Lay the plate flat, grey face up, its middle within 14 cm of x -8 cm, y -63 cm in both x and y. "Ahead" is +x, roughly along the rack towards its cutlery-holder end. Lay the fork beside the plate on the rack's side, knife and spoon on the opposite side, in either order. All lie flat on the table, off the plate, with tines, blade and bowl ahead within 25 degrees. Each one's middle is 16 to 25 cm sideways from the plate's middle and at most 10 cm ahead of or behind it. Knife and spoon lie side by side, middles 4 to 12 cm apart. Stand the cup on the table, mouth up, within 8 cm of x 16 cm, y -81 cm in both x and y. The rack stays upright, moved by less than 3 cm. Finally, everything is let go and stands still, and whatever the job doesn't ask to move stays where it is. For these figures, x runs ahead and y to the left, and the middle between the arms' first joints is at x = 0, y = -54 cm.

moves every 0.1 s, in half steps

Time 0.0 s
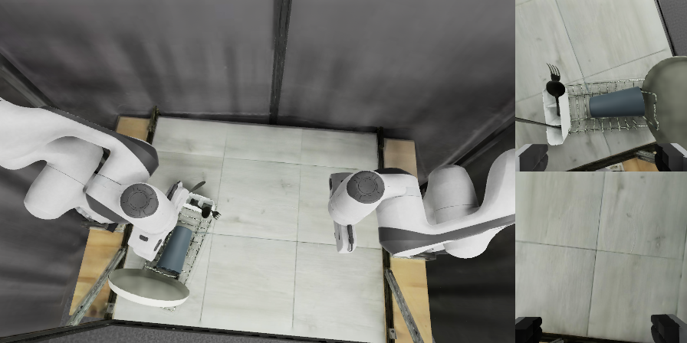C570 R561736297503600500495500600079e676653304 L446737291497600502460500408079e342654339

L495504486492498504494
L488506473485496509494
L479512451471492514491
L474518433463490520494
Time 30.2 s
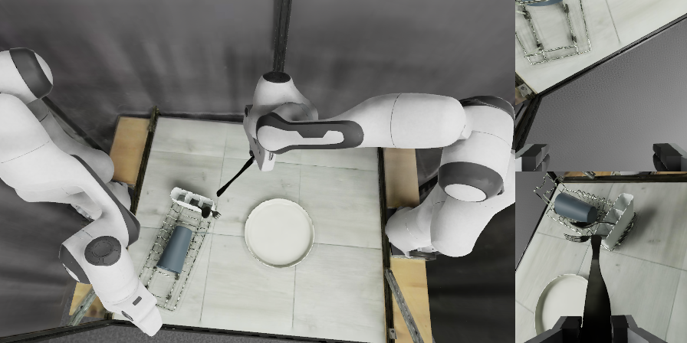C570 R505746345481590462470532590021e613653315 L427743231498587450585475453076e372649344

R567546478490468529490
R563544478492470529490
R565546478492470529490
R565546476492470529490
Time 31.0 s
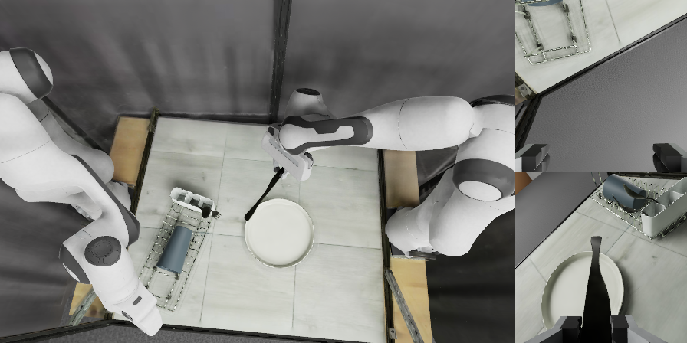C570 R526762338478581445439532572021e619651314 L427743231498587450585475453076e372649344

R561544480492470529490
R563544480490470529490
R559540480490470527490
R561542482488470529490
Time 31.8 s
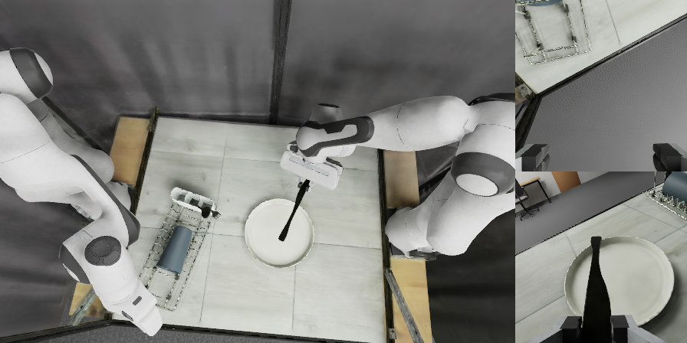C570 R547776330482571432415523547021e620651317 L427743231498587450585475453076e372649344

R553554489486472527490
R553558489486472527490
R555560487486472527490
R551558489488474527490
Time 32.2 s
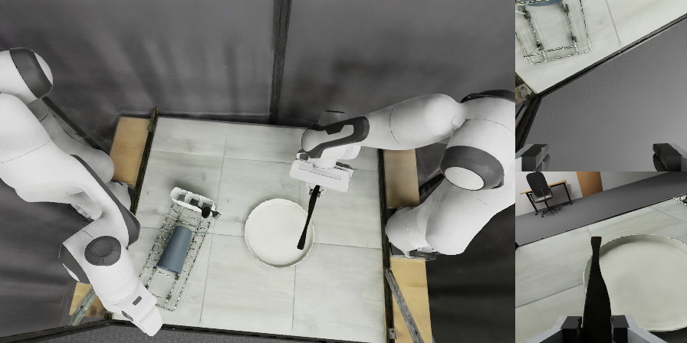C570 R558784327486565425407517532021e617653320 L427743231498587450585475453076e372649344

R553560489486472527490
R555562489486472529490
R554560491486472527490
R548568493487476523490
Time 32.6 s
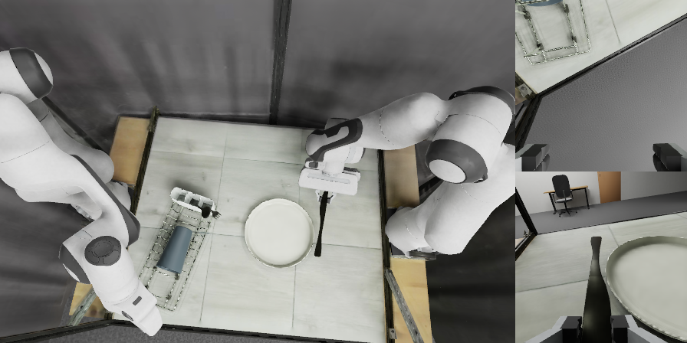C570 R567792323490559420402508518021e612656324 L427743231498587450585475453076e372649344

R540570498489478519490
R530570500491482517490
R514552505493488514490
R503550510497492512490
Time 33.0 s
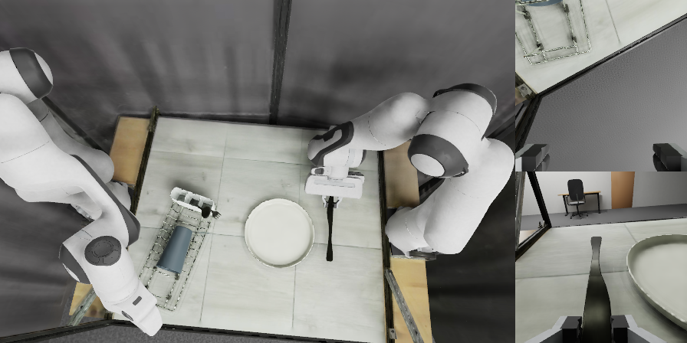C570 R574799321494556417401504510021e606660328 L427743231498587450585475453076e372649344

R491548515499496510490
R487546515498496508490
R485546515498498508490
R485544513500498508490
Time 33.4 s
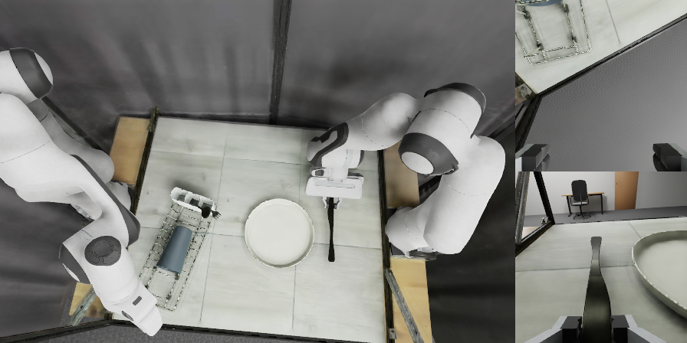C570 R575803321496555417400504508021e603662330 L427743231498587450585475453076e372649344

R483544513500500508490
R483542511500502508490
R481540511500502508490
R479540509501502510490
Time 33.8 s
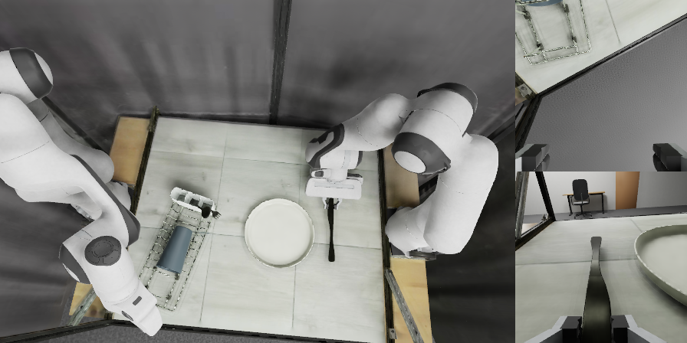C570 R575806322496555417400504507021e600665332 L427743231498587450585475453076e372649344

R479534509501502510490
R479528509500502508490
R479524509500502508490
R479520509500502508490
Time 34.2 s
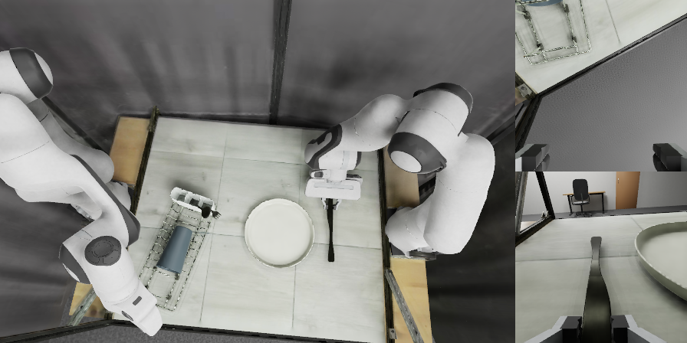C570 R575808322496555417400504507021e599666333 L427743231498587450585475453076e372649344

R479518509500502508516
R481518509500502508516
R485518509498502508516
R490514507
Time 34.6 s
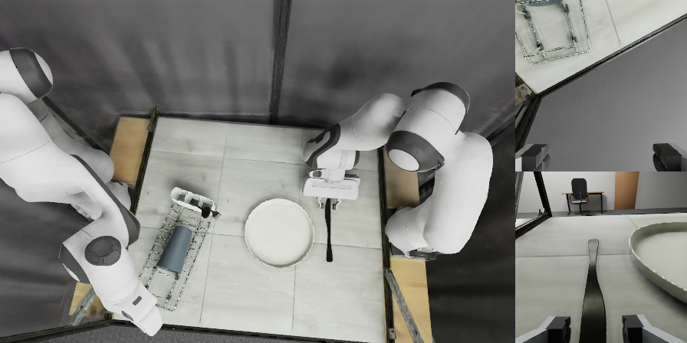C570 R573809322494555417400501508037e598667334 L427743231498587450585475453076e372649344

R496510504
R498506502
hold
R500496498
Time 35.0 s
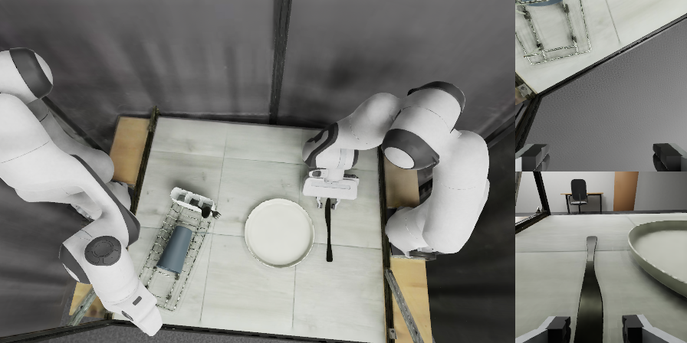C570 R573811323493554416400500508037e597669336 L427743231498587450585475453076e372649344

R500494498
R502494498
R502494500
R502494500
R502494498
R502494498
R502494498
R502494498
R502496498
R502496498
R502498498
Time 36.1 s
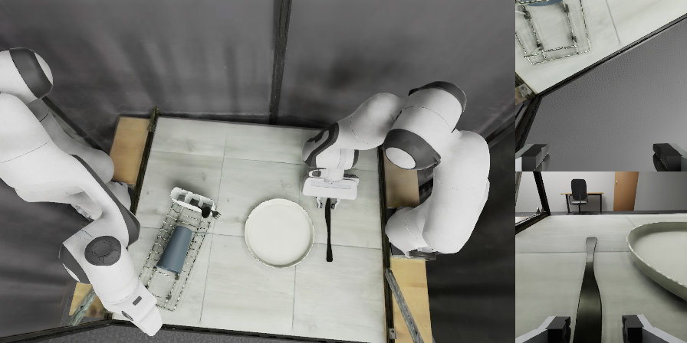C570 R572810323493554416400499508037e598668335 L427743231498587450585475453076e372649344

hold
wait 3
R501476516
R502452530
R480422535506512494500
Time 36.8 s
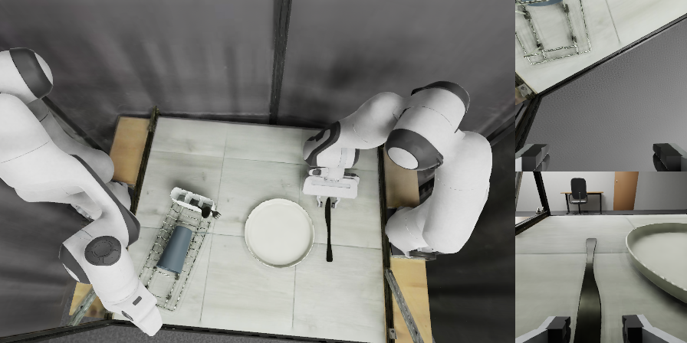C570 R572808325492555417400499509037e600666334 L427743231498587450585475453076e372649344

R458398533509524487500
R435398514513534483500
R420404495515540481500
R413418479515546479500
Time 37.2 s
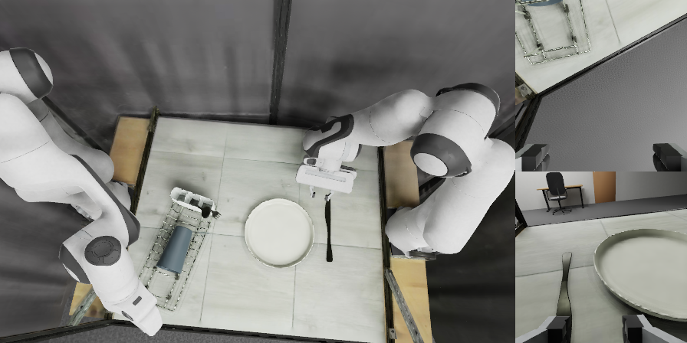C570 R561795328483561423403505526037e608658327 L427743231498587450585475453076e372649344

R410432473517548477500
R412438473519548477500
R410442475519548477500
R410440477519550477500
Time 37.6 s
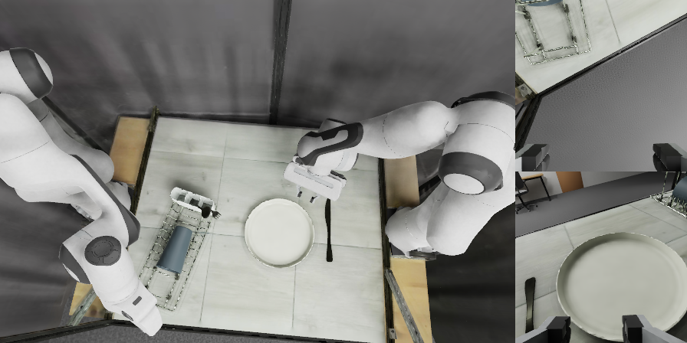C570 R549787325474569433412511546037e615653318 L427743231498587450585475453076e372649344

R411440479517550479500
R409440481517550479500
R407440482517552479500
R401440484517552479500
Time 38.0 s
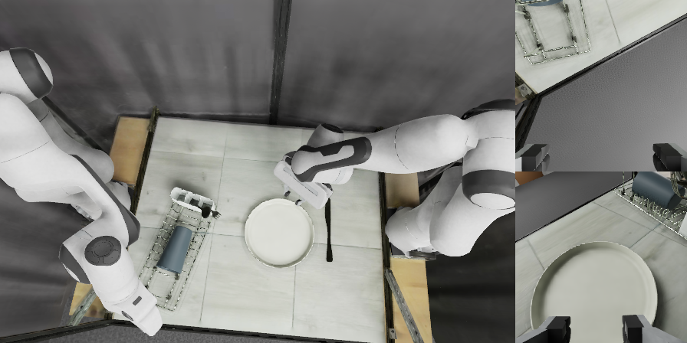C570 R534777321466580450430515570037e620650310 L427743231498587450585475453076e372649344

R397442484517552479500
R399446484517548479500
R401452486515546481500
R423466493511534485500
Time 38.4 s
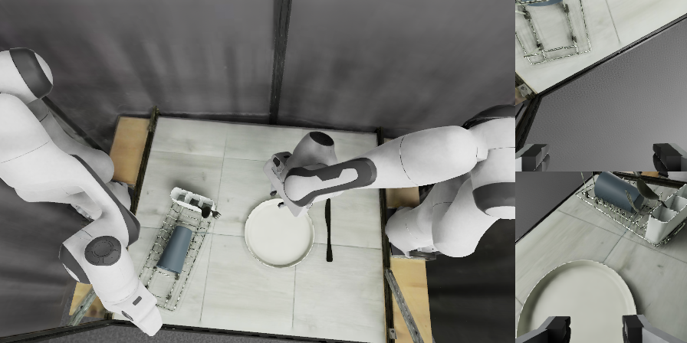C570 R521768318463587466451513586037e621649306 L427743231498587450585475453076e372649344

R421472493511536485500
R418478495513538481500
R428488496511532485500
R417494491511534485500
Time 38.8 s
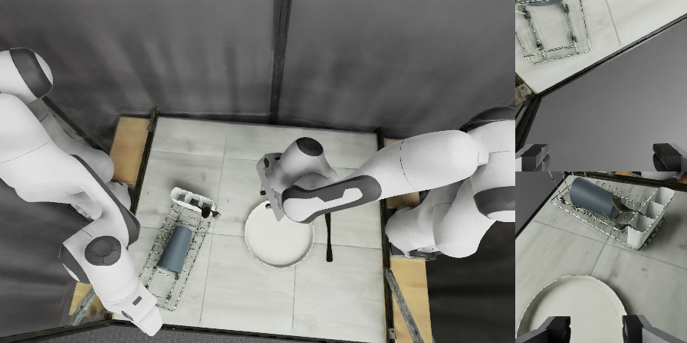C570 R513762317465591476466511593037e621649305 L427743231498587450585475453076e372649344

R407498492513538483500
R424506497511530485500
R414510497513534483510
R406514500513540481510
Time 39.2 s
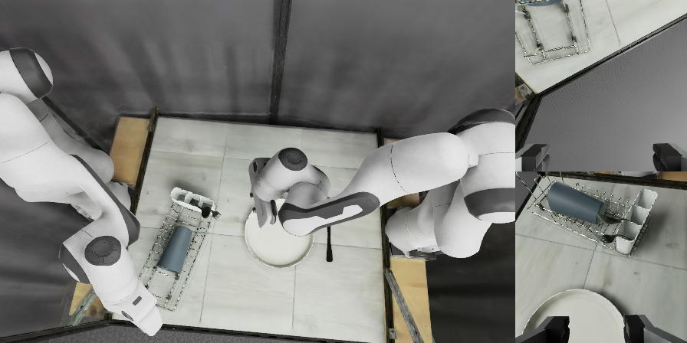C570 R503760314468594489484506599042e615651305 L427743231498587450585475453076e372649344

R394518498517546479514
R385522495517550477507
R381526495519550475512
R380528497521552475508
